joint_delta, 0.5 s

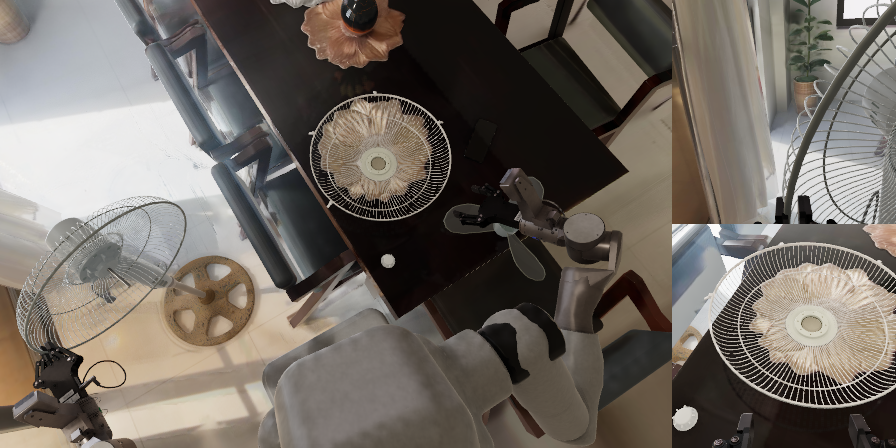R joints -40 17 60 -118 9 24 72, 266 -437 219, 75 32 -58, 40 -92 1, 70. L joints 40 29 -23 -109 -36 -6 1, 404 496 233, 98 19 -8, 19 -98 -1, 7. Camera 90 2 1136, 28 -15 -95, -48 -88 0

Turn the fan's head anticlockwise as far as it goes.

L500368621375647553738493
